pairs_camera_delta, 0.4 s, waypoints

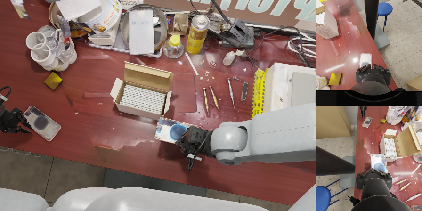R 63 129 948, -37 14 92, 23 -94 24, 2. L -481 95 1049, 29 43 86, -56 80 -21, 13. Camera 1087, 0 -26 -97

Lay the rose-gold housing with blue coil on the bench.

R: position x=+8 y=+30 z=+68 rotation rx=-1.0 ry=+0.4 rz=-0.1 grip=-2 | L: position x=+0 y=+0 z=+0 grip=+1
